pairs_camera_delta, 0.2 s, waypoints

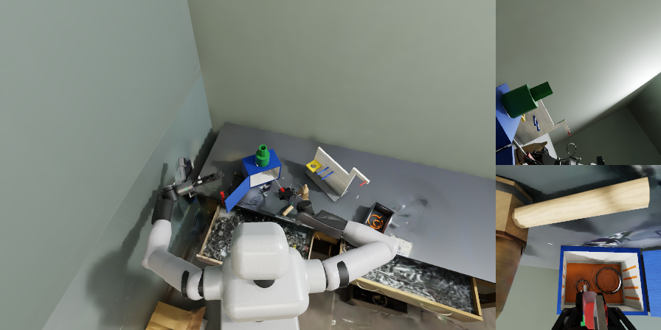R 182 133 1377, -30 -28 91, -92 34 -20, 18. L -137 47 1266, 93 -36 -4, -11 -16 -98, 48. Camera 1340, -2 -56 -83

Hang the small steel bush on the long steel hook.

R: position x=+6 y=+10 z=-6 rotation rx=+0.0 ry=-0.3 rz=-1.0 grip=-18 | L: position x=+0 y=+0 z=+0 grip=-1
